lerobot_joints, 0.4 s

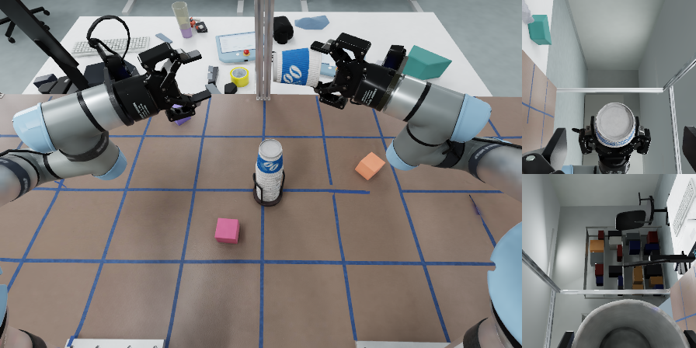R joints 80 -66 102 -218 -21 91, 645 -99 427, 51 86 -1, 0 -1 -100, 80. L joints -77 -110 -108 39 17 -91, 606 116 428, 51 -86 0, 0 0 100, 88. Camera 201 0 734, 49 0 -87, 1 -100 0
{"right_j1.pos": 79.6, "right_j2.pos": -66.2, "right_j3.pos": 102.3, "right_j4.pos": -218.1, "right_j5.pos": -20.5, "right_j6.pos": 91.0, "right_grip.pos": 91, "left_j1.pos": -76.8, "left_j2.pos": -109.6, "left_j3.pos": -108.2, "left_j4.pos": 39.5, "left_j5.pos": 16.6, "left_j6.pos": -91.4, "left_grip.pos": 100}

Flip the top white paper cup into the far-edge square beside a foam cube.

{"right_j1.pos": 80.7, "right_j2.pos": -59.0, "right_j3.pos": 92.0, "right_j4.pos": -200.7, "right_j5.pos": -38.9, "right_j6.pos": 73.6, "right_grip.pos": 91, "left_j1.pos": -76.9, "left_j2.pos": -109.6, "left_j3.pos": -108.2, "left_j4.pos": 39.5, "left_j5.pos": 16.7, "left_j6.pos": -91.4, "left_grip.pos": 100}
